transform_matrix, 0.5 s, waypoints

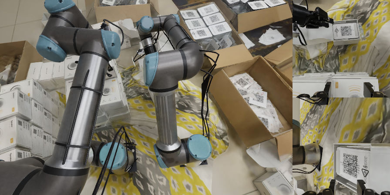R 480 -65 162, -76 -23 -60, 58 16 -80, 38. L 372 181 410, 4 -25 -97, -99 -15 0, 56. Camera -111 41 973, 46 -2 -89, -9 -100 -2
right matrix: -0.281 0.582 -0.763 0.480 0.959 0.156 -0.235 -0.065 -0.018 -0.798 -0.603 0.162; gripper: 0.038
left matrix: 0.150 -0.988 0.036 0.372 -0.955 -0.154 -0.254 0.181 0.257 0.004 -0.967 0.410; gripper: 0.056

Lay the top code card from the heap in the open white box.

right matrix: -0.414 0.769 -0.487 0.427 0.909 0.372 -0.186 -0.244 0.038 -0.520 -0.853 0.226; gripper: 0.039
left matrix: 0.151 -0.988 0.035 0.372 -0.954 -0.155 -0.255 0.181 0.258 0.005 -0.966 0.410
